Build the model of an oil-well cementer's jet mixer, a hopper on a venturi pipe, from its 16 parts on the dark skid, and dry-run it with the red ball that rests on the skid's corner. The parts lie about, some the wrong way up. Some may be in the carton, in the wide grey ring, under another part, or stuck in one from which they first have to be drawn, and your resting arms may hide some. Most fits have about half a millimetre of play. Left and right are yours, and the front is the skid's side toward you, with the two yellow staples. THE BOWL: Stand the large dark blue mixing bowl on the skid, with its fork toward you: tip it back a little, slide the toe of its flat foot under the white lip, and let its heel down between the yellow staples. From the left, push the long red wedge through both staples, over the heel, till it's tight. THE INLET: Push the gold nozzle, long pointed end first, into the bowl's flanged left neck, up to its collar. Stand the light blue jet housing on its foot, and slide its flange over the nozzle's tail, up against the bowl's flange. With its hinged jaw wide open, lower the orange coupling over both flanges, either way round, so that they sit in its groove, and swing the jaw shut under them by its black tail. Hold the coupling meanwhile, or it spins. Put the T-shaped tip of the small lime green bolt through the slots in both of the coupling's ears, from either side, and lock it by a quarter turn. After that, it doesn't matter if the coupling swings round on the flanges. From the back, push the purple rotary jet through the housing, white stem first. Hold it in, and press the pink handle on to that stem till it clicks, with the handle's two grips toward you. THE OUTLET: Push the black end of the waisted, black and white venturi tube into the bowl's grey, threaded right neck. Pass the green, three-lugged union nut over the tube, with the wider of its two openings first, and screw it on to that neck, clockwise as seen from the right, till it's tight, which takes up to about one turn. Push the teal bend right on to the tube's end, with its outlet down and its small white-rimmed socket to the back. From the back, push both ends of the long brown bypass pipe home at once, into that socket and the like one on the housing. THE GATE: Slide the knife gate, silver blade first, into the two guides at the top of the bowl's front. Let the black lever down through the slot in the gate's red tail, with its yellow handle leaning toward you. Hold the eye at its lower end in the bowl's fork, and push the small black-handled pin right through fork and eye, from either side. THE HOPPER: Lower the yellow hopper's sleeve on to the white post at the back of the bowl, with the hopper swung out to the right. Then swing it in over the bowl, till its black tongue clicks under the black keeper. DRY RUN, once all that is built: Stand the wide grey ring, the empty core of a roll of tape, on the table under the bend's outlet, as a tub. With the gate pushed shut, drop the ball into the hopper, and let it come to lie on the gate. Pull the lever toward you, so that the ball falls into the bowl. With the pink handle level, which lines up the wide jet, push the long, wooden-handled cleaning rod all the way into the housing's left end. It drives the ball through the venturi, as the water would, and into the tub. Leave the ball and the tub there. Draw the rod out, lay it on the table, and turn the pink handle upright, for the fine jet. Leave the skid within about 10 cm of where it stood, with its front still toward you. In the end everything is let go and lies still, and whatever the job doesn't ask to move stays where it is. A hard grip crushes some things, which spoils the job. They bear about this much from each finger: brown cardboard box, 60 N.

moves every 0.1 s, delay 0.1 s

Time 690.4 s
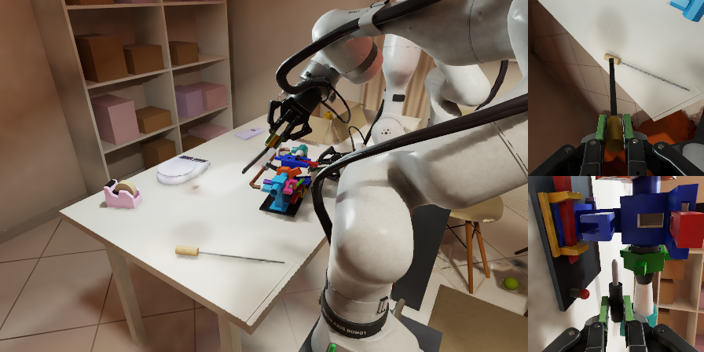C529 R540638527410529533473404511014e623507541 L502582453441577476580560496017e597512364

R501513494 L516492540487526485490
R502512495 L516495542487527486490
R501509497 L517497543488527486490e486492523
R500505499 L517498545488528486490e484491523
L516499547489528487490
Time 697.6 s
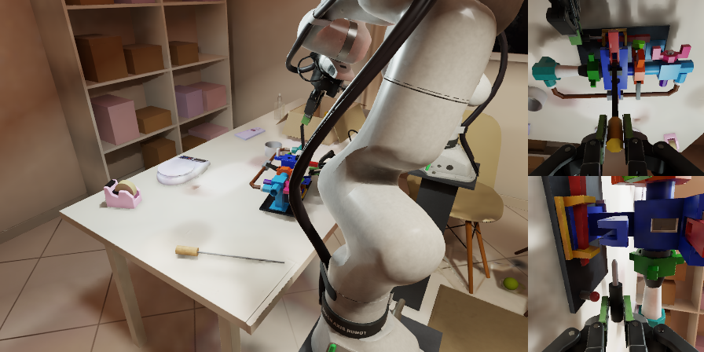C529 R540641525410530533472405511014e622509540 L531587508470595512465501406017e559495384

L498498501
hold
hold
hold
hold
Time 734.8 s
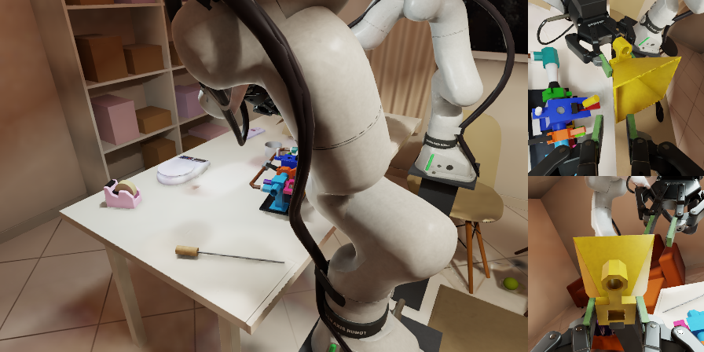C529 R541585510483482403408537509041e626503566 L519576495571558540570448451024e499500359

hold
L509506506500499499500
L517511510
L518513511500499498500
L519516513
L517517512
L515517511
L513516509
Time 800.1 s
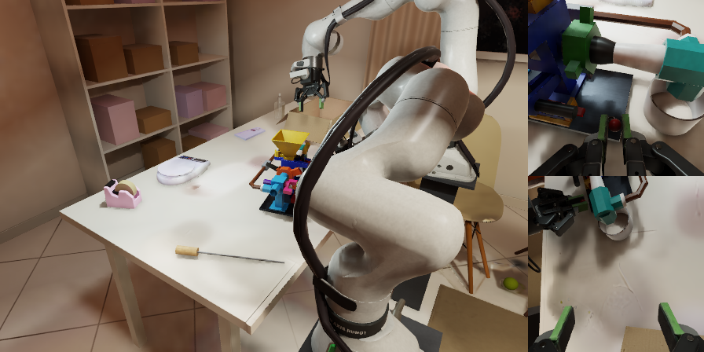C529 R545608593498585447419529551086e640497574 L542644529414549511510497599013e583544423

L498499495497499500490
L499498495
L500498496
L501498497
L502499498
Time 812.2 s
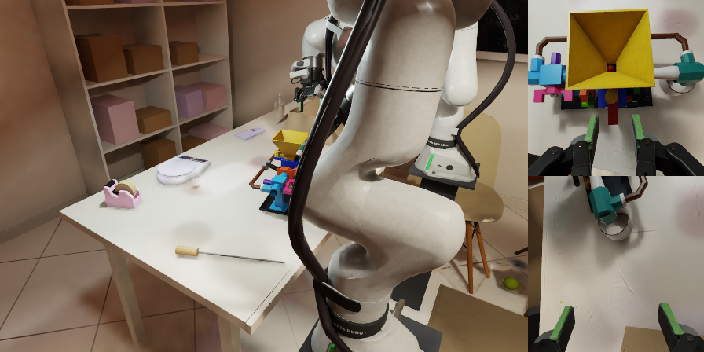C529 R545608593498585447419529551086e640497574 L542602505448583521535498594035e550494387

L493501500498497503500
L493501500498497502500
L494501501499498502500
L496500503
L497499503
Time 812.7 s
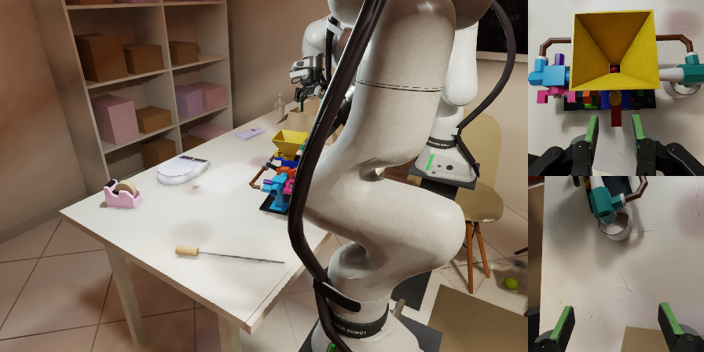C529 R545608593498585447419529551086e640497574 L541603504447583519534500594035e550495387

L498498504
L499498503
L500499502
hold
hold
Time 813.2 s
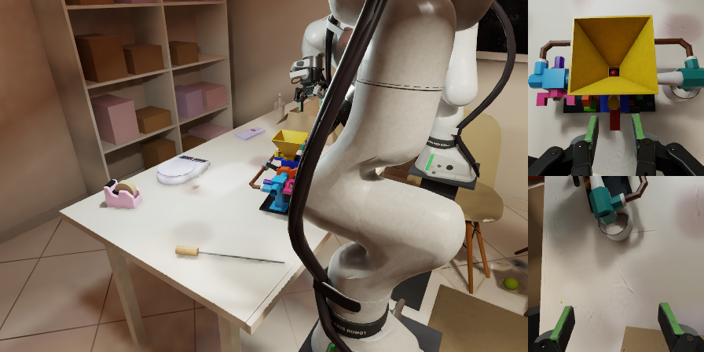C529 R545608593498585447419529551086e640497574 L540602505446582519533500594035e551495388

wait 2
L495509500
L490516502
L489518502500501500500
L489521504
L490520505
L491518504
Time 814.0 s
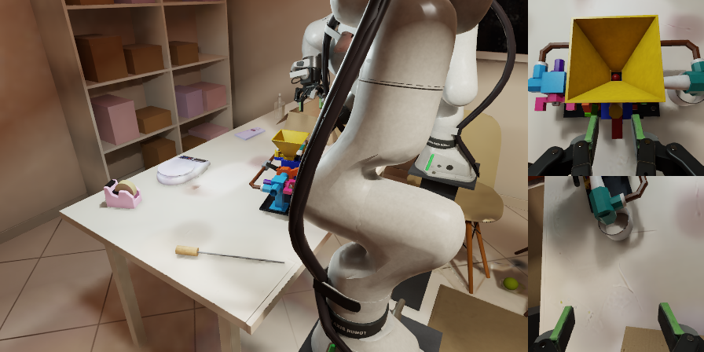C529 R545608593498585447419529551086e640497574 L537606505445581518533502595035e552496390

L492516503
L494513502502502498500
L495512502502502498500
L495512502502501498500
L494512501502501498500
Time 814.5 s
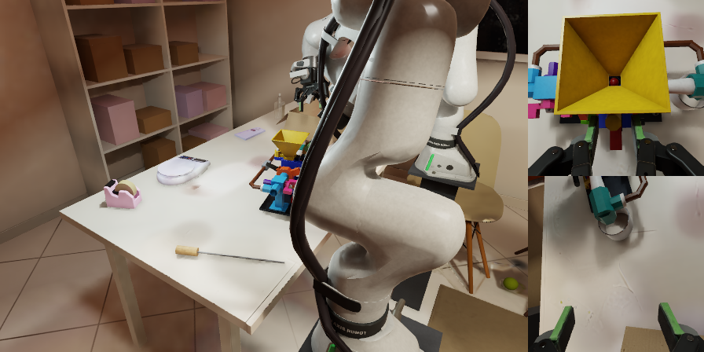C529 R545608593498585447419529551086e640497574 L534610507444581518533502594035e553498393

L494512501501501498500
L496510500501501497500
L498508500501501497500
L499506500502501497500
L500505500502501497500
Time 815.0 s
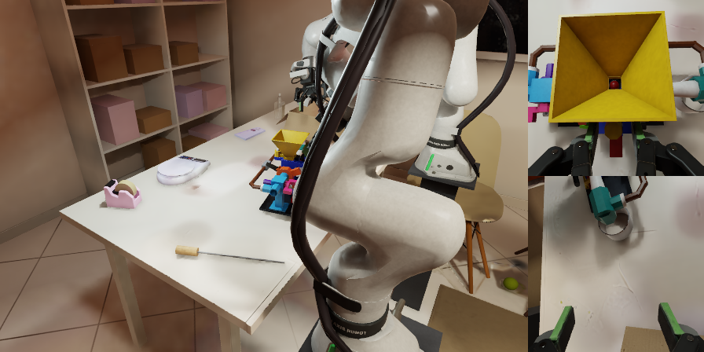C529 R545608593498585447419529551086e640497574 L533613507444581518533502594035e553498394

L500504499501501497500
L500504499
L499504498
L500503498
L501501498
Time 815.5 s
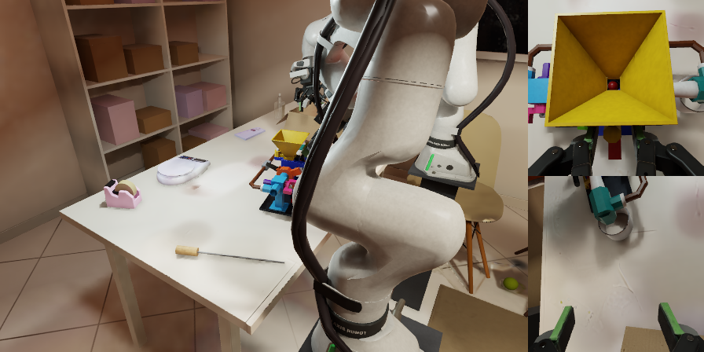C529 R545608593498585447419529551086e640497574 L532613508445582519533501594035e553498395

L503499498
L503498498
L502498498
L500497498
L499498498
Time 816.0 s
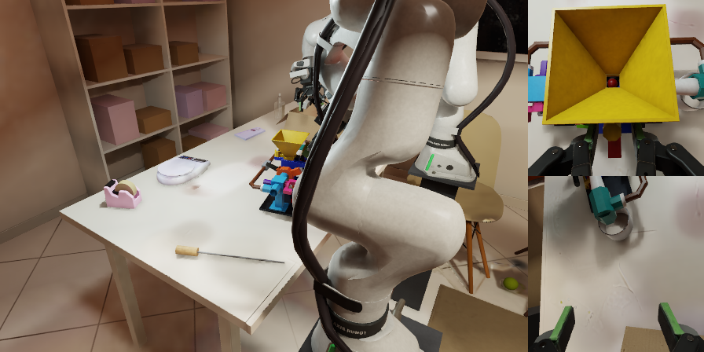C529 R545608593498585447419529551086e640497574 L533614507446582519534500594035e552498395

L499498498
hold
hold
hold
hold
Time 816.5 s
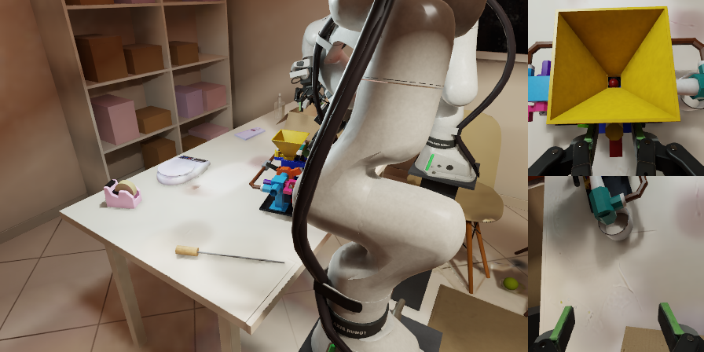C529 R545608593498585447419529551086e640497574 L533614507447582519534500594035e552498394

hold
L499500500500500501465
L499500500500500501465
L499500500500500501468
L500500500500500501478
L500500500500500501484
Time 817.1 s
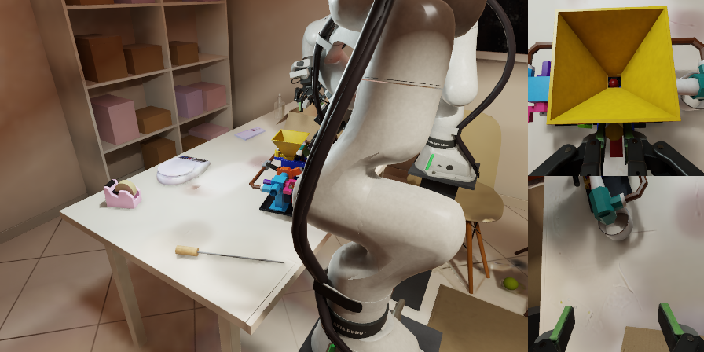C529 R545608593498585447419529551086e640497574 L533614507446582520534500594016e552498394

L500500500500500500484
L500500500500500500484
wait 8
L502500500501500502490
L505500499501500503490
L508501498502500504490
L509501497502499504490
L510502497503499505490
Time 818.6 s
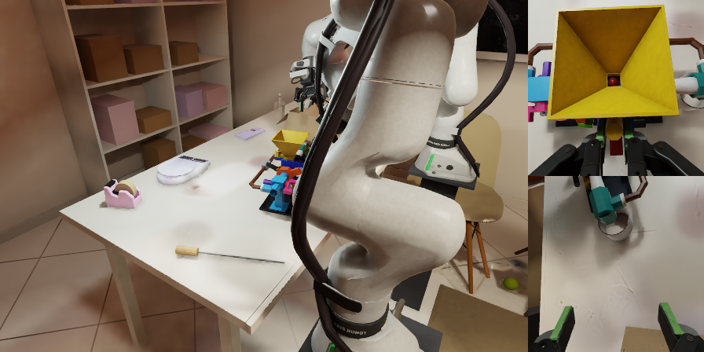C529 R545608593498585447419529551086e640497574 L534614507444580521535500594016e553498394

L511502497503499506490
L512502497503500507490
L512503498503500507490
L512503498503500508490
L511503498503499508490
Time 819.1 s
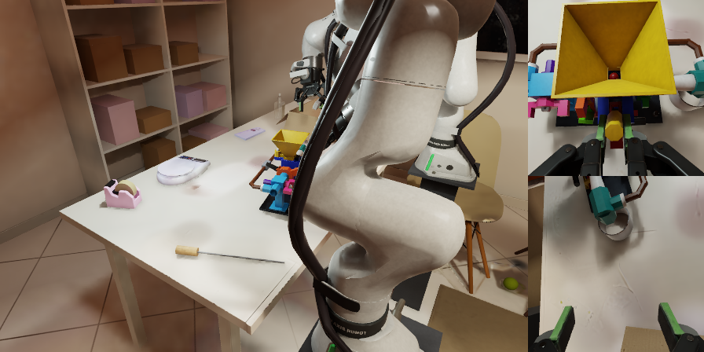C529 R545608593498585447419529551086e640497574 L537614505438575523535500594016e555498393

L512503498504499509490
L511504498504499509490
L511504498504499510490
L511504498504499510490
L512504498504499510490
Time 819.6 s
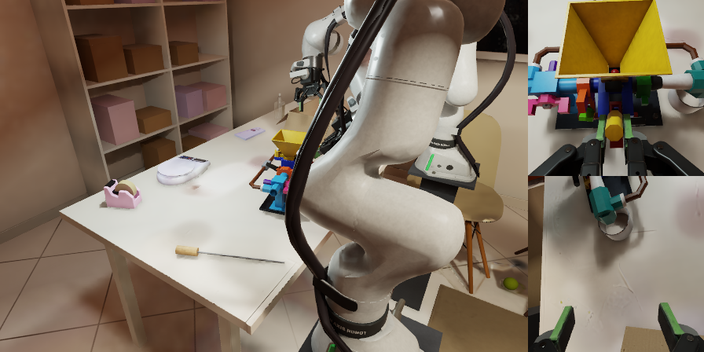C529 R545608593498585447419529551086e640497574 L540614504431567526535499594016e558499394

L512504498504499510490
L512505498504499510490
L512505498504499510490
L513505498504499510490
L513506498504499510490
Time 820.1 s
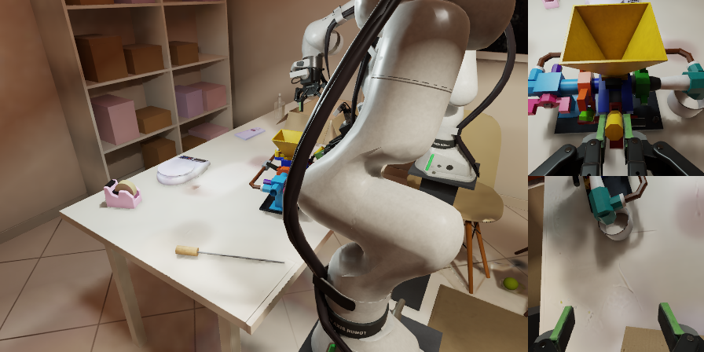C529 R545608593498585447419529551086e640497574 L542615503424558529536499593016e563501395

L512505499503499508490
L510504500502499505490
L508504500501499503490
L506503501
L506503501
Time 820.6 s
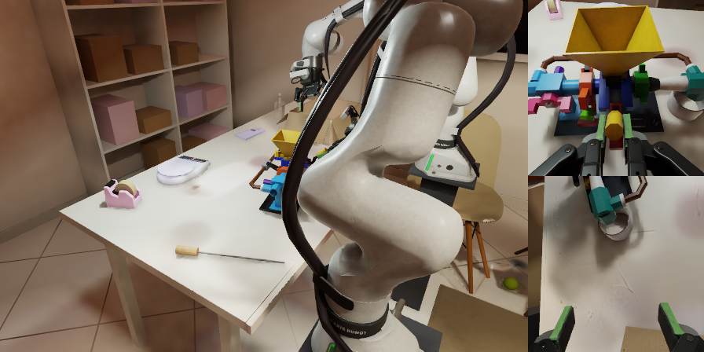C529 R545608593498585447419529551086e640497574 L544615502420551531535499594016e567503397

L505503501
L505503501
L505502501
L504502502
L502501502
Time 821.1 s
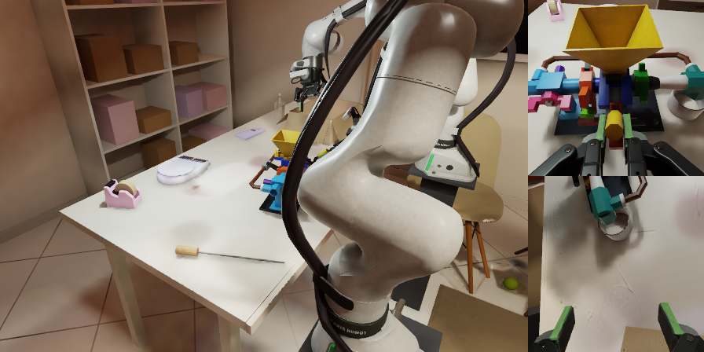C529 R545608593498585447419529551086e640497574 L545616502419550531535500594016e568504397

L501501502
L501500502
L500500502
hold
hold
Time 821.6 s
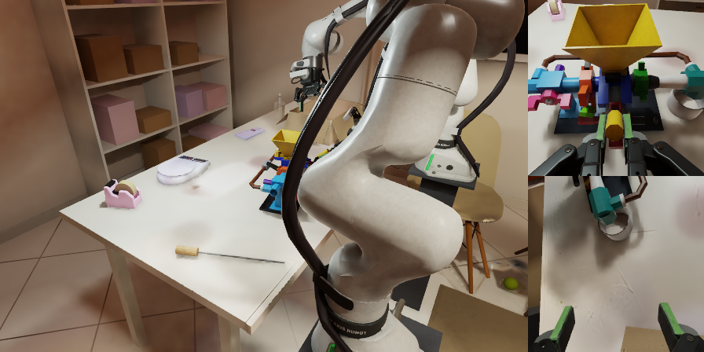C529 R545608593498585447419529551086e640497574 L545616502419550530535500594016e568504397

hold
hold
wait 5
L500500501500500499520
L500500501500500499520
L500500501499500499520
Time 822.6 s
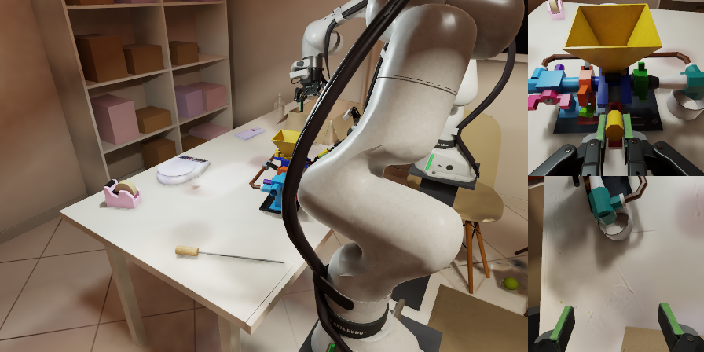C529 R545608593498585447419529551086e640497574 L545616503419550530534499594020e568504397

L498501498499500500511
L497502495
L497503494
L498503494
L498503494
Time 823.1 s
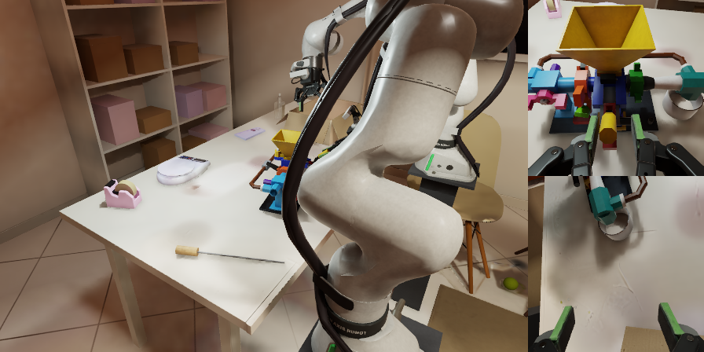C529 R545608593498585447419529551086e640497574 L546615504420551531535498594035e568504397

L498502495
L499501497
hold
hold
L507495497
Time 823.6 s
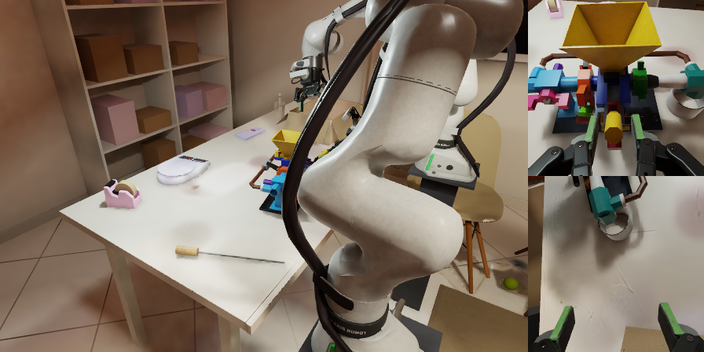C529 R545608593498585447419529551086e640497574 L545616503419551530535499594035e568504397

L513491495
L527482489
L538473485
L518473491
L492476499
L478484503
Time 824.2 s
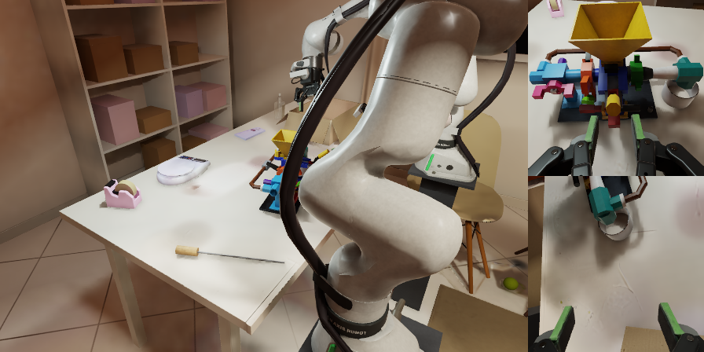C529 R545608593498585447419529551086e640497574 L553612500420552531536499593035e568502394

L463488506
L458490508
L467492508
L467491509
L469491509501503501500
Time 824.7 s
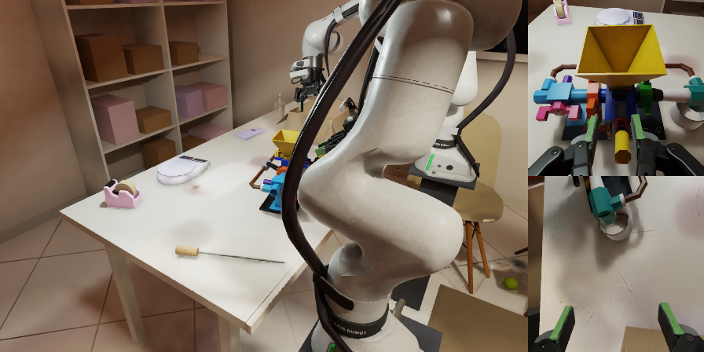C529 R545608593498585447419529551086e640497574 L541609502419552527532500595035e564501394

L470491509501503501500
L478493507501503501500
L482493507501503500500
L485493506502503500500
L486493506502503500500
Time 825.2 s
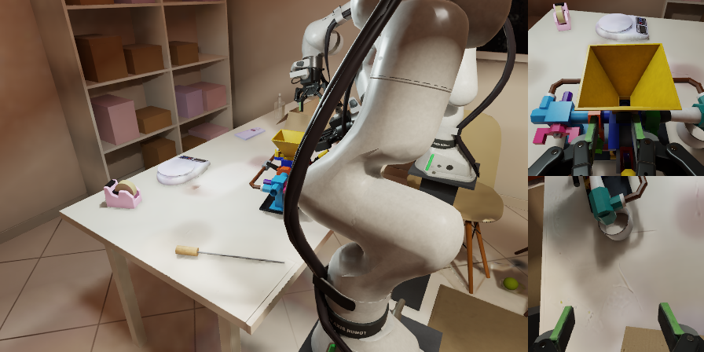C529 R545608593498585447419529551086e640497574 L531608504419551527532501595035e561500395

L486493506501503501500
L486493505501503501500
L484492506501503501500
L481491506502502502500
L479490507502502502500
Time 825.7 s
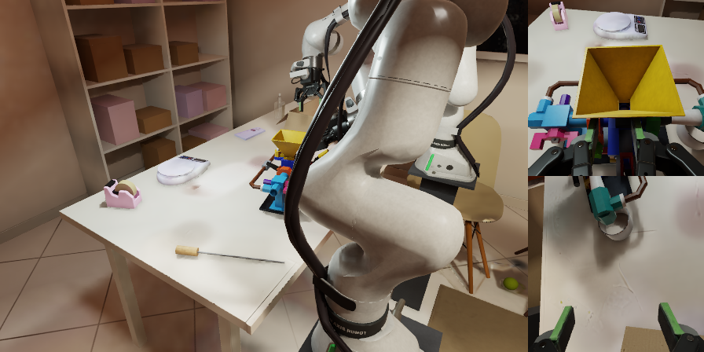C529 R545608593498585447419529551086e640497574 L529609505420553528533500594035e560500395

L478489507502501502500
L478488506502501502500
L479487506502500503500
L479487506502500503500
L479487506502500503500
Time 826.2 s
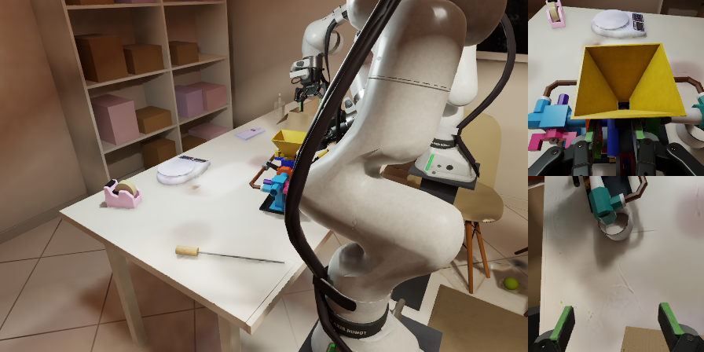C529 R545608593498585447419529551086e640497574 L529609505421554529534500594035e559500395

L479487506502500503500
L479487506502500503500
L479487506502500503500
L479487506502500504500
L488491503501500502500
L497495500500500501500
L505493497
L514491494500500500500
L521485491
L527480488
L530474486
L531471486
L531469485
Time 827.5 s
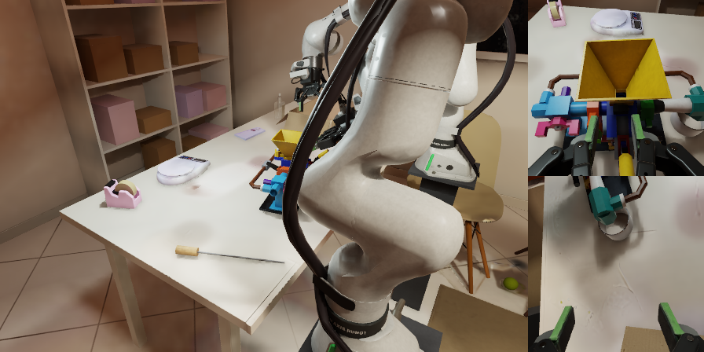C529 R545608593498585447419529551086e640497574 L536605503421554529535500594035e559498392

L530469485
L521476489
L512483494
L504490497
L501493498
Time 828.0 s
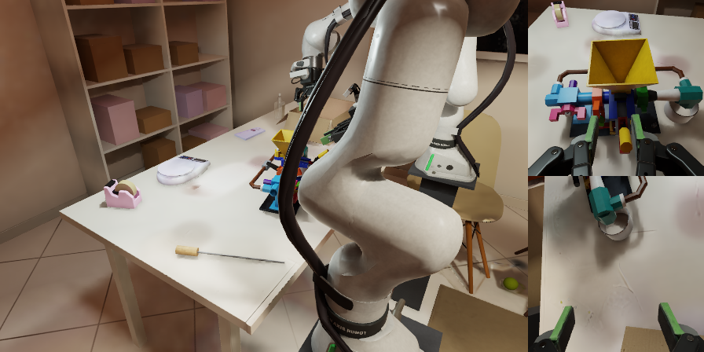C529 R545608593498585447419529551086e640497574 L545598499422554530536500593035e558496387

L501494499
L501494499
L502495500
L502495500
L502497500
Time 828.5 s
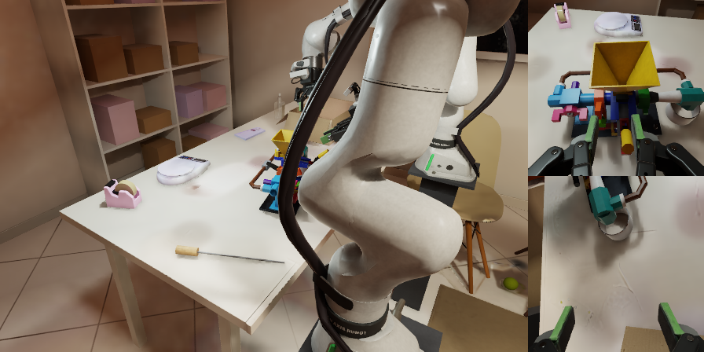C529 R545608593498585447419529551086e640497574 L545597499421554529535500594035e558496387

L501498500
hold
hold
hold
L487501493499499495514
L475501485498499491514
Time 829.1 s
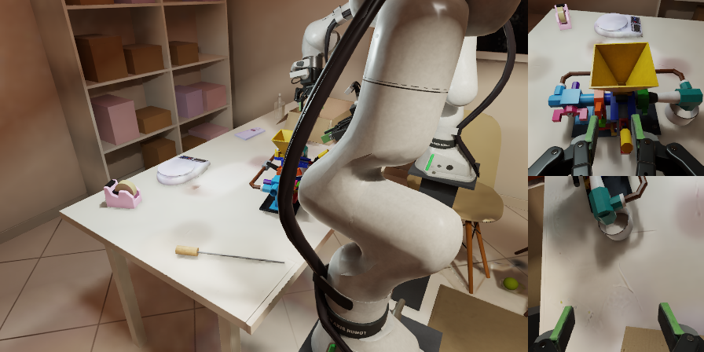C529 R545608593498585447419529551086e640497574 L545597499421554529534500594037e557495386

L462502478497499486511
L467503480498500487500
L465504476498501485500
L467506473498501484500
L464507470498502482500
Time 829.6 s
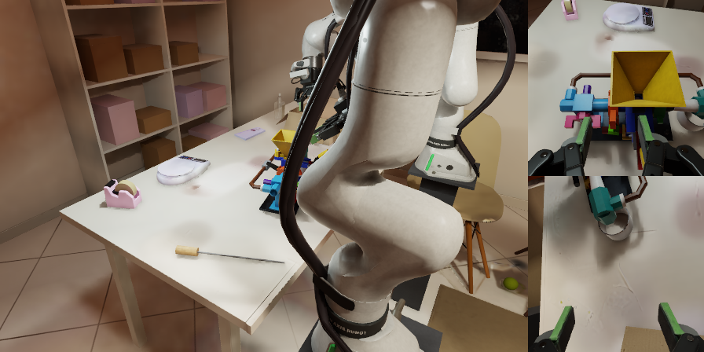C529 R545608593498585447419529551086e640497574 L534595494426563525531500595049e548492380

L473507476499502485500
L472507475499502484500
L471507473499502484500
L467508471498501483500
L475507477499501486500
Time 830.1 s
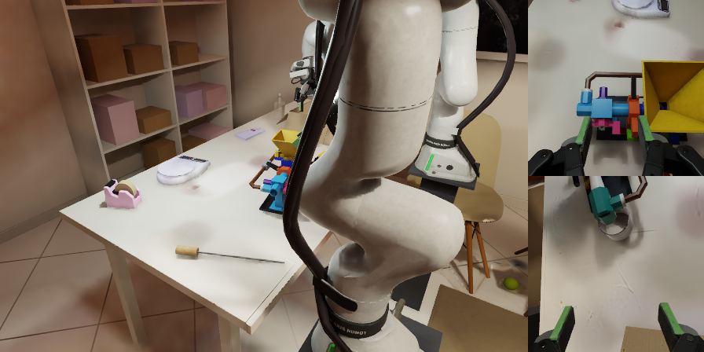C529 R545608593498585447419529551086e640497574 L521596486437574522530497595049e535490369

L474506476499501485500
L474506476499502484500
L469507473498502482500
L476506479499501486500
L475505478500501485500
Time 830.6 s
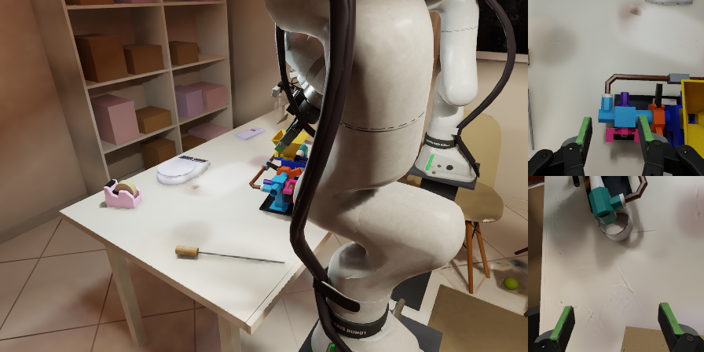C529 R545608593498585447419529551086e640497574 L508596477449584518528497596049e525491359

L475505478500501485500
L470506475500501483500
L477506481501501486500
L476505480501501486500e486508472
L475505480500501485500e487508474
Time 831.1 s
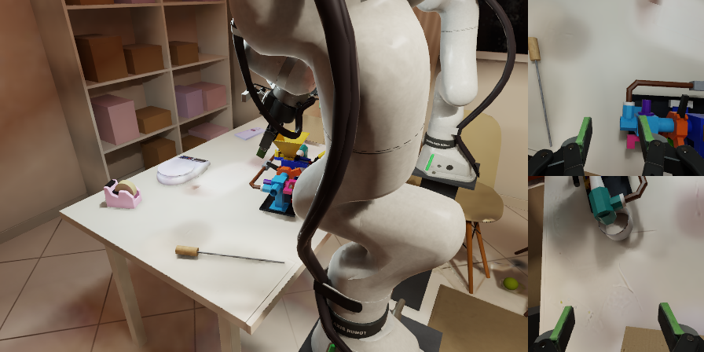C529 R545608593498585447419529551086e640497574 L496597469463592515526495596049e517493349

L470505478500501484500
L476505484501501488500
L473502484501500488500
L471501484500500487500
L465501481499499486500
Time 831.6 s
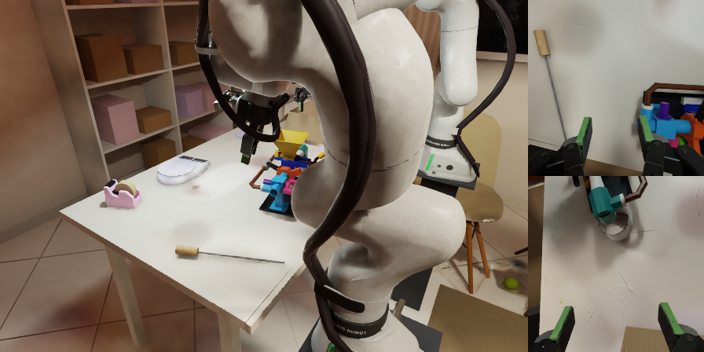C529 R545608593498585447419529551086e640497574 L486598461479597512525493597049e513496341

L470500485499499489500
L469501484499499489500
L468503483498499488500e492504499
L463506480497499486500e491503503
L469505486497499490500
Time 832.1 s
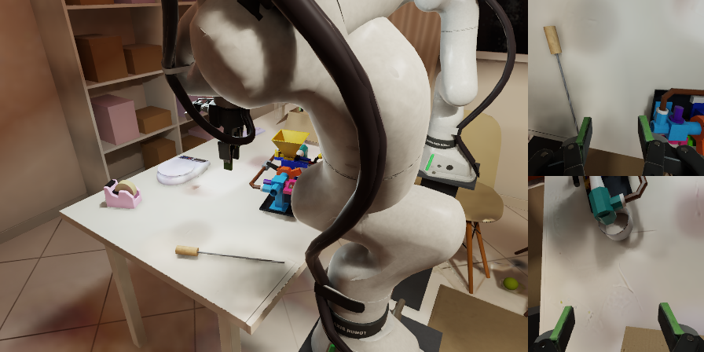C529 R545608593498585447419529551086e640497574 L475599454495599510522492597049e508499336

L468511486497499490500
L468517487496499489500
L465523485494499487500
L470518490495499491500
L470521491495499491500
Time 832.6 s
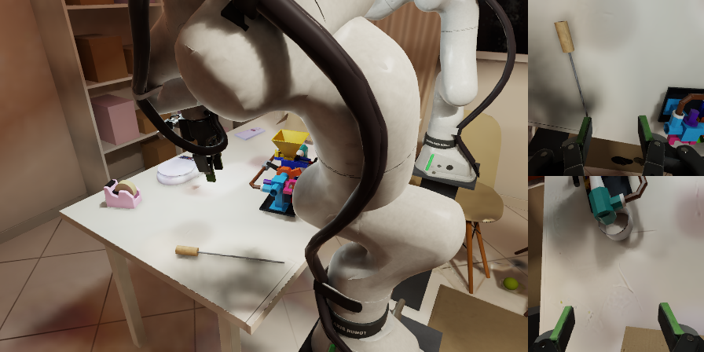C529 R545608593498585447419529551086e640497574 L465604446513599506520491598049e503501338

L471525491495498491500
L468532488494498489500
L473525491495498492500e482506526
L473526491495499492500e477511523
L473527491495499491500
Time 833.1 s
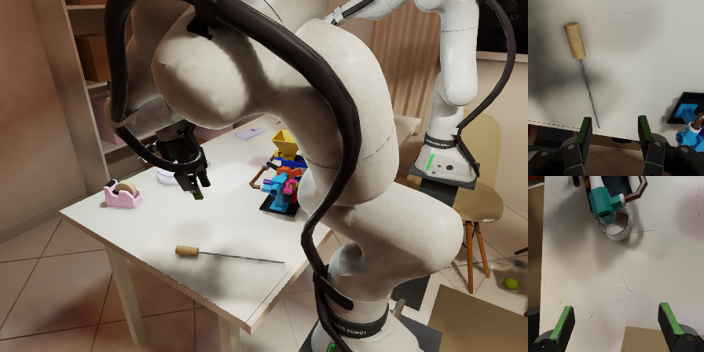C529 R545608593498585447419529551086e640497574 L457615442528596502518493598049e494505344

L470532489495499489500
L476525494497498491500
L475528494497498489500
L474532493497498488500
L470535491496498488500
